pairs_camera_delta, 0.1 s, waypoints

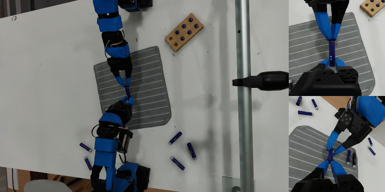R -71 -35 608, 15 82 55, -93 31 -21, 4. L -43 11 630, 31 -55 78, 94 5 -34, 11. Camera 665, -34 6 -94

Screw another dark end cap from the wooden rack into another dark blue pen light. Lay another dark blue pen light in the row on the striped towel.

R: position x=-1 y=-2 z=+0 rotation rx=+0.3 ry=+1.4 rz=+0.9 grip=+12 | L: position x=-2 y=-2 z=-3 rotation rx=-0.1 ry=+0.2 rz=-0.5 grip=-11
